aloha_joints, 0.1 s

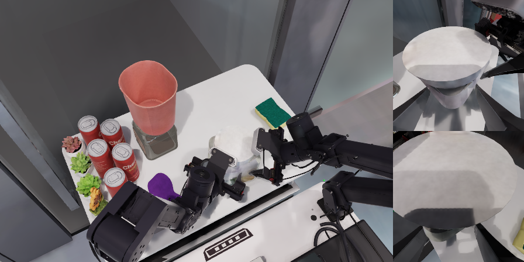R joints 9 53 11 -7 -28 -32, 210 -190 74, 47 55 -70, 77 -64 1, 74. L joints -61 106 37 42 -5 4, 226 -95 84, 45 -75 -49, -86 -51 -1, 88. Camera -153 191 1035, 47 -25 -85, -47 -88 0
[-1.057, 1.857, 0.650, 0.737, -0.087, 0.061, 1.00, 0.154, 0.930, 0.197, -0.127, -0.497, -0.564, 0.84]

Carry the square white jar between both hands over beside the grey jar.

[-1.073, 1.842, 0.665, 0.763, 0.011, 0.070, 0.97, 0.169, 0.916, 0.217, -0.134, -0.600, -0.577, 0.81]
